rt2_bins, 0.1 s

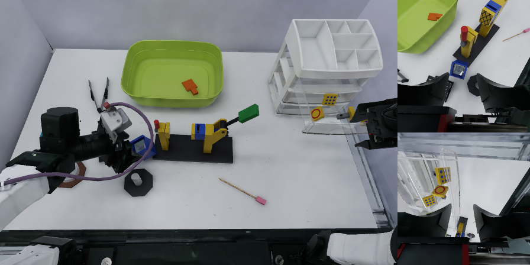R 285 -427 191, 23 -25 -94, -97 -3 -22, 60. L 286 173 112, 49 -71 -51, -82 -58 1, 77. Camera -3 6 704, 49 -3 -87, -1 -100 3

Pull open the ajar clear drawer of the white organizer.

0 128 128 128 128 128 128 86 131 130 126 132 129 117 41
